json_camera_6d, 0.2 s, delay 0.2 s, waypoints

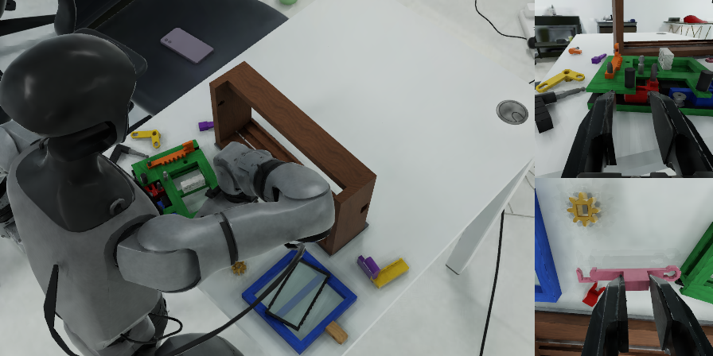R -47 77 1153, 1 56 83, -75 -55 38, 19. L -261 20 1202, 84 -46 28, 54 71 -46, 28. Camera 1054, 0 -55 -84
{"right": {"position": [-0.047, 0.077, 1.153], "rotation": [-0.666, 0.624, -0.408, -0.746, -0.550, 0.377], "gripper": 0.019}, "left": {"position": [-0.261, 0.020, 1.202], "rotation": [-0.017, -0.538, -0.843, 0.535, 0.707, -0.462], "gripper": 0.028}}

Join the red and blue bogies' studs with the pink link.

{"right": {"position": [-0.081, 0.029, 1.116], "rotation": [-0.609, 0.664, -0.435, -0.794, -0.511, 0.330], "gripper": 0.000}, "left": {"position": [-0.260, 0.020, 1.202], "rotation": [-0.021, -0.538, -0.842, 0.539, 0.704, -0.463], "gripper": 0.029}}
